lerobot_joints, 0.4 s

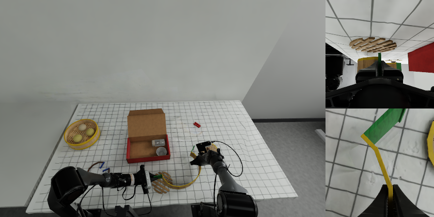R joints -10 76 -34 15 34 -33, 259 -308 62, 33 8 -94, 24 -97 0, 3. L joints -52 100 -28 38 -40 -16, 171 -46 57, 17 -84 -51, 98 20 0, 5. Camera -94 -61 910, 68 -4 -73, -4 -100 2
{"right_j1.pos": -9.9, "right_j2.pos": 76.2, "right_j3.pos": -34.1, "right_j4.pos": 15.3, "right_j5.pos": 34.0, "right_j6.pos": -32.8, "right_grip.pos": 3, "left_j1.pos": -52.1, "left_j2.pos": 99.5, "left_j3.pos": -28.1, "left_j4.pos": 38.4, "left_j5.pos": -40.2, "left_j6.pos": -15.5, "left_grip.pos": 5}

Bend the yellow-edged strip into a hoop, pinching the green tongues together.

{"right_j1.pos": 1.1, "right_j2.pos": 68.3, "right_j3.pos": -27.3, "right_j4.pos": 19.8, "right_j5.pos": 38.1, "right_j6.pos": -48.2, "right_grip.pos": 0, "left_j1.pos": -39.4, "left_j2.pos": 103.4, "left_j3.pos": -35.6, "left_j4.pos": 79.7, "left_j5.pos": -50.0, "left_j6.pos": -30.1, "left_grip.pos": 0}
